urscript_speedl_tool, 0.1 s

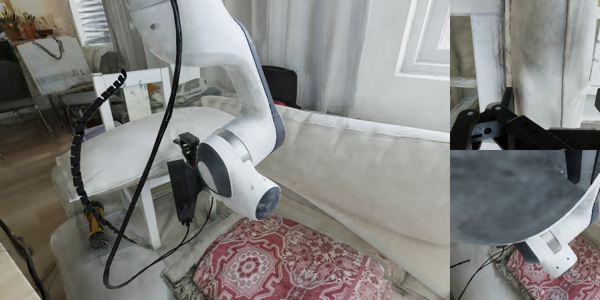R -157 330 625, -62 10 78, -2 -99 11, 88. Camera 668, -4 46 89, 100 8 0

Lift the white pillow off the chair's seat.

speedl(in_tool([0.000, 0.000, 0.000, 0.00, 0.00, 0.00]), a=5)
rq_move(0)
